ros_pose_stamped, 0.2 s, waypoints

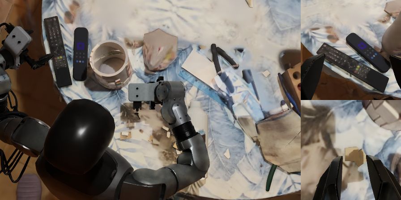R 251 -23 27, -5 44 -89, 90 41 15, 29. L 223 281 164, 74 -30 -60, -37 -93 1, 82. Camera 31 -146 1291, 16 8 -98, 44 -90 0
right_pose: {position: {x: 0.2511, y: -0.0229, z: 0.0271}, orientation: {x: -0.511, y: -0.828, z: -0.179, w: 0.143}}
right_gripper: {position: 0.0294}
left_pose: {position: {x: 0.2230, y: 0.2805, z: 0.1635}, orientation: {x: 0.878, y: -0.168, z: 0.440, w: 0.088}}
left_gripper: {position: 0.0818}

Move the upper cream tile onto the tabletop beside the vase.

right_pose: {position: {x: 0.2509, y: -0.0217, z: 0.0210}, orientation: {x: -0.511, y: -0.827, z: -0.181, w: 0.150}}
